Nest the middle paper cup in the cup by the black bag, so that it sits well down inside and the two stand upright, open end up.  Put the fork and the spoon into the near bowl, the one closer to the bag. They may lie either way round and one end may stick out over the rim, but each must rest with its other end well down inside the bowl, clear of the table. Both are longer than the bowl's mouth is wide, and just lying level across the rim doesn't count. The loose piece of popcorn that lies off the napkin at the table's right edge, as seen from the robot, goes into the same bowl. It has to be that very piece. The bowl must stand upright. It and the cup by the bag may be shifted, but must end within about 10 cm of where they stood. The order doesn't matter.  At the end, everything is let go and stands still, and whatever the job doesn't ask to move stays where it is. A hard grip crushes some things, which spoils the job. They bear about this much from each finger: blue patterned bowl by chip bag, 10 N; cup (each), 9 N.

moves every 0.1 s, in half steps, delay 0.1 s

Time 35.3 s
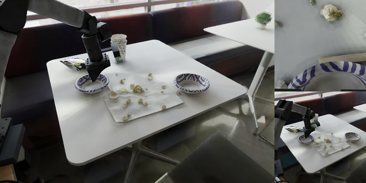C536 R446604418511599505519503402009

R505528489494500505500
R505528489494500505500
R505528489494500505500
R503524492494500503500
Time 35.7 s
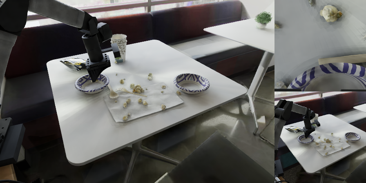C536 R447605418511599504519502402009

R501516494
R502506498
hold
hold
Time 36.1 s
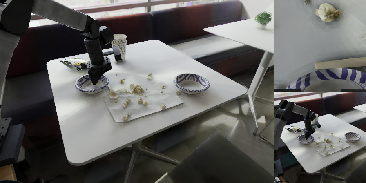C536 R447607417510599503518501402009

R500500498500500500519
R498500498500500500519
R498502498500500502511
R498500498
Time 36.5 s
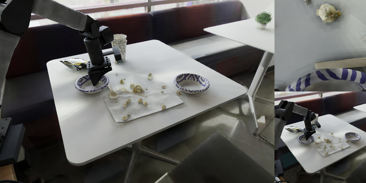C536 R447607417510599503519501402030

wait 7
R502474504506500495500
R507448509511500491500
R518424512515500488500
R530402515518500486500
R560406515515500492500
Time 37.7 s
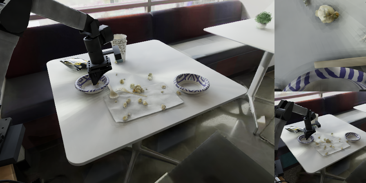C536 R447605416510599503519501402028

R584420514510498499500
R572448514506496501500
R567494504497494508500
R560514497488492518500
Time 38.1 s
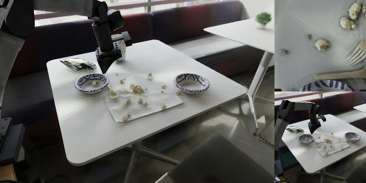C536 R460593417512599507517505402028

R559512507493492513500
R555518510499494506500
R539522508500496504500
R521536512
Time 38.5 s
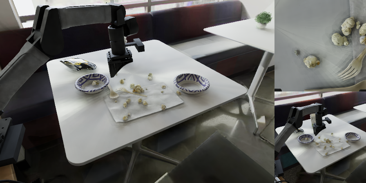C536 R469597416503600499519499402028

R505552509
R484542502
R461522492
R455478497
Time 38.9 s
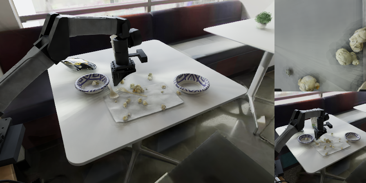C536 R470608416500600498519498402028

R454466499506498495500
R464464506506496495500
R463464508506498495500
R467468510507500495500
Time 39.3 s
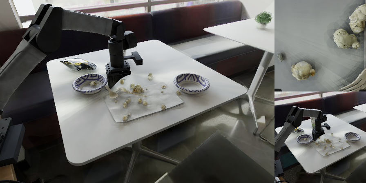C536 R465609413499600497521498402028

R465466508506500495500
R475464511507500495500
R477464513507502493500
R479466512507502493500
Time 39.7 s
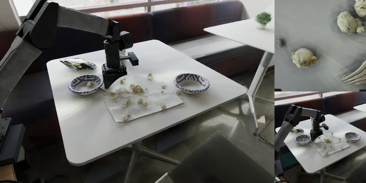C536 R461609413499600497522497402028

R477466511507502495500
R477468511507500493500
R475468511507500493500
R479468512507502495500
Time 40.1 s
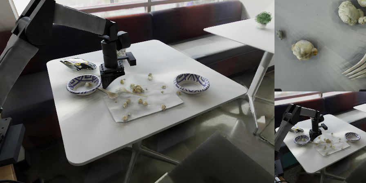C536 R458609412499600497522498402028

R485468514507502495500
R491468513507502493500
R493468513507502493500
R493468513507502493500
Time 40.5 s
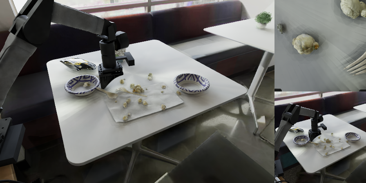C536 R457609412499600497522497402028

R493468513507502493500
R495470513506500495500
R497482508
R498496502
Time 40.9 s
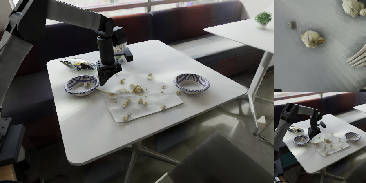C536 R456605414502600500522500402028

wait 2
R504474502506500495500
R507448507511500491500
R513424505517508486500
R516412502520518484500
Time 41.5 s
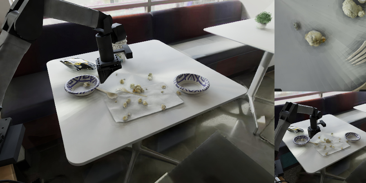C536 R456603414503600502521501402028

R517434490517532488500
R518462482513542494500
R521490469508550501500
R520502465506554503500
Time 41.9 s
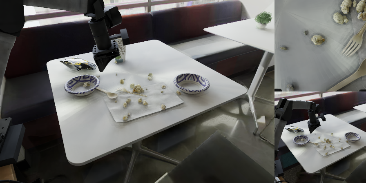C536 R458589414513598512508511401028

R520504467504556504500
R519498470506556501500
R523496471506556499500
R523498469506556501500
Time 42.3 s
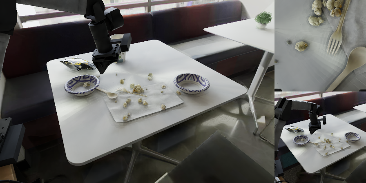C536 R459589411514598512482515403028

R524500467506558501500
R524502467504556500500
R521502473502542500500
R520502478502536498500
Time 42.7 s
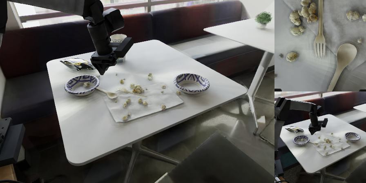C536 R461588407515598512457518411028

R519502476502534498500
R519504472500536500500
R519504474500530498500
R519504476500530498500
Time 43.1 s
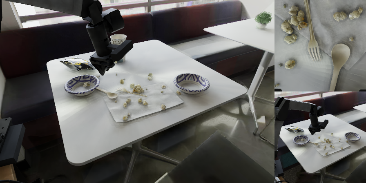C536 R463587406517598512444519420028

R517504474500530498500
R516504478498524498500
R514504480498516496500
R512506484496510496500
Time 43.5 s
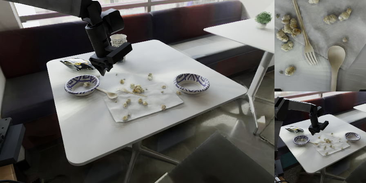C536 R464587404518598511435520427028

R510506485496506496500
R510506485496504498500
R510506485
R509506487
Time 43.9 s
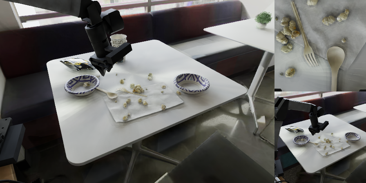C536 R464587404518598511433520428028

R505506491
R502504496
hold
hold
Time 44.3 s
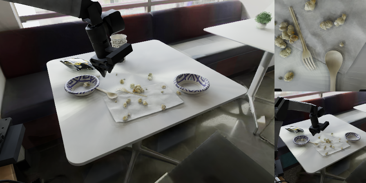C536 R465587402519598509433520429028

hold
R496526500496498504500
R490550503493498509500
R484572504490496515500
R482586504486496518500
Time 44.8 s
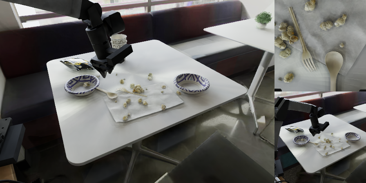C536 R465588402519598509433520429028

R480590504484496520500
R482568504488496516500
R482556504491496513500
R484548504491496511500
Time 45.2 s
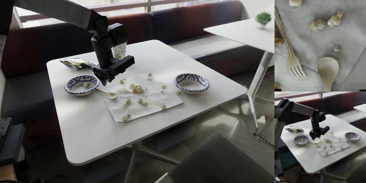C536 R464598402512599504432511428028

R482552504491496513500
R482552502491496513500
R482548504491496511500
R482544504493496511500
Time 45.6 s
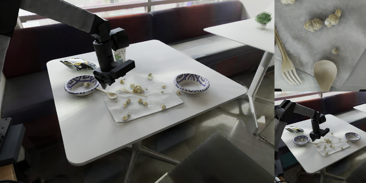C536 R464602402509600502431508428028

R482544504493496511500
R482546502491496511500
R482546502491496511500
R484540504493496511500
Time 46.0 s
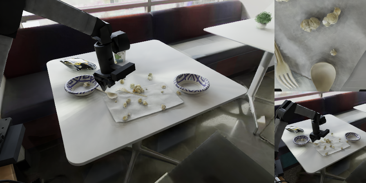C536 R463604401507600500431505428028

R484532504495496509500
R487526506495496507500
R487524506497496506500
R487524506497498506500
R487524506497496506500
R489522505497498506500
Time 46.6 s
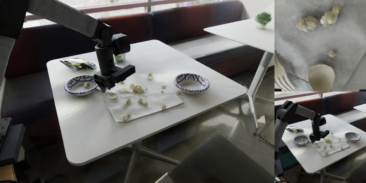C536 R462606401506600499432503427028

R492516503
R498506502
hold
hold
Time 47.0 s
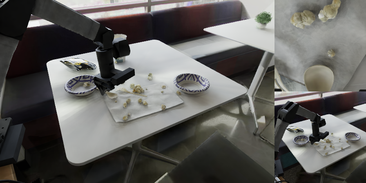C536 R461609402503600497432500427028

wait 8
R502498502500500500495
R502498502500500500495
R502496502500500498490
R502496502502500498490
R500496500500500500491
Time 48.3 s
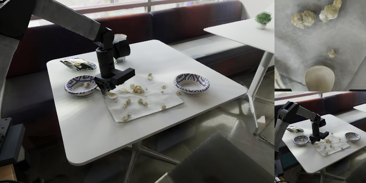C536 R461609402503600497432500427018

R500496500500500500494
R502496502500500498495
R502498502502500498495
R500498502500500500505
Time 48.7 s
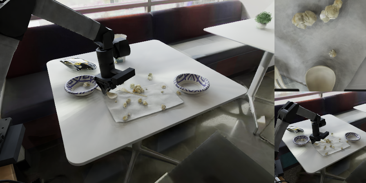C536 R461609402504600497432500427011

hold
hold
hold
hold
